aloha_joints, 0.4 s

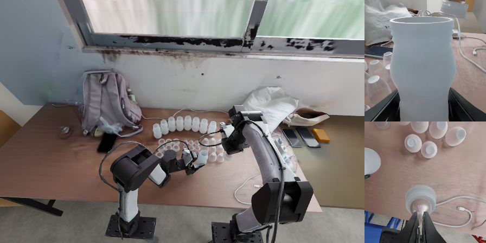R joints 6 90 90 -85 0 -14, 285 -199 200, 10 1 -100, 33 -94 2, 7. L joints -33 110 28 72 36 7, 292 -73 94, 35 -92 -14, -93 -36 -2, 50. Camera -87 -3 799, 67 4 -74, 6 -100 0
[-0.568, 1.920, 0.484, 1.254, 0.630, 0.131, 0.51, 0.103, 1.566, 1.567, -1.476, -0.005, -0.236, 0.07]

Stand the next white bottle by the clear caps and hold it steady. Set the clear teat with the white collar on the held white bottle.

[-0.727, 2.121, 0.544, 1.419, 0.485, 0.070, 0.08, 0.078, 1.516, 1.557, -1.487, 0.000, -0.262, 0.02]
